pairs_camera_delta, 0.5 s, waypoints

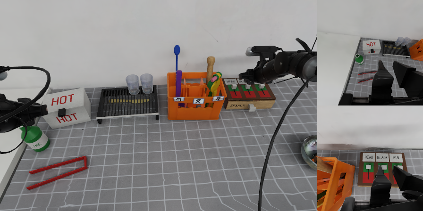R 348 -98 710, 1 7 100, 100 -3 -1, 34. L -290 9 422, -7 -11 99, 99 -11 6, 30. Camera 589, -3 -66 -75

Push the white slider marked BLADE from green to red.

R: position x=+3 y=+12 z=+3 rotation rx=-2.5 ry=+0.4 rz=+0.4 grip=+1 | L: position x=+0 y=+0 z=+0 rotation rx=-0.1 ry=+0.0 rz=+0.0 grip=+1
